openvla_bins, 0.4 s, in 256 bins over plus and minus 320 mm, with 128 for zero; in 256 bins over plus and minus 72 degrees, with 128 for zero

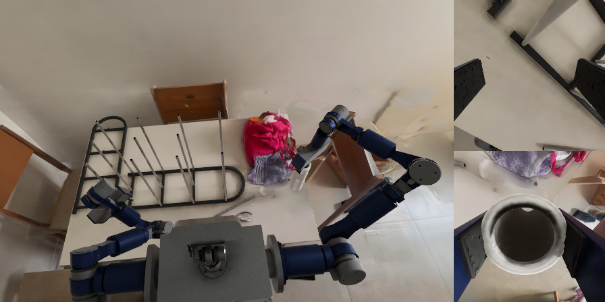R 325 65 1112, 0 48 88, 77 -56 30, 50. L -460 244 1147, -2 26 97, 67 -71 21, 86. Camera 1228, -3 -54 -84

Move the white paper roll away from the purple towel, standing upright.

156 147 110 124 128 135 114 128 128 128 128 128 128 255
